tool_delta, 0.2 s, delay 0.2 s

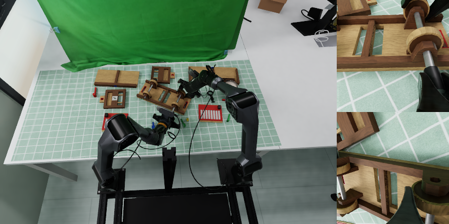R 85 899 615, -47 86 19, 79 50 -35, 48. L 19 907 480, 33 50 80, 91 4 -41, 16. Camera 951, 1 88 48, 100 -1 0

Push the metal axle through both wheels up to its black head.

R500500500500500500497 L507500511500500501484
